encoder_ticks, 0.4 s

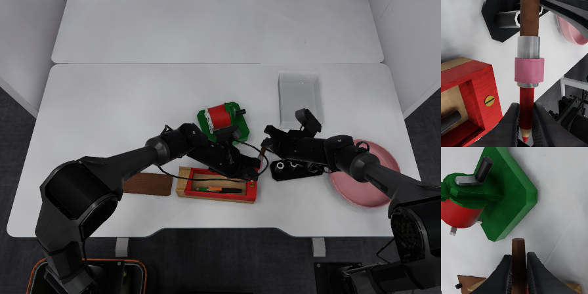R joints 13 97 -44 79 27 -30, 342 -130 119, 41 57 -71, -29 -66 -69, 12. L joints -37 115 -71 -65 45 23, 252 -82 124, -14 -71 -69, -20 -66 73, 10. Camera -4 -4 876, 41 0 -91, 0 -100 0
2199,3147,1553,2942,2357,1710,12,1633,3360,1243,1304,2560,2304,10

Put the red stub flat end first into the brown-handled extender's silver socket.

2199,3147,1552,2942,2356,1710,0,1639,3382,1207,1320,2564,2282,0
